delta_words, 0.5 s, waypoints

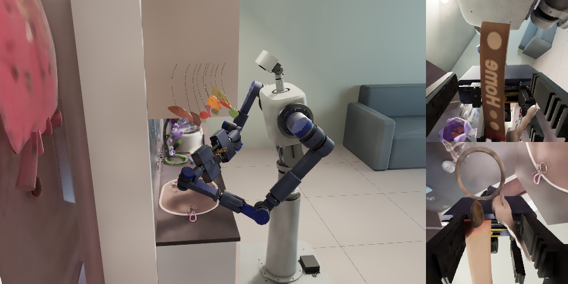R 1 681 1673, -47 15 -87, 45 89 -9, 41. L 28 652 1642, 54 -19 82, 43 90 -7, 58. Camera 871, 0 34 94, 100 0 0

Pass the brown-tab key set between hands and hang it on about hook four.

R right 17 up 32 away 26 tipaway 0 close 41 L left 25 up 33 near 37 open 1
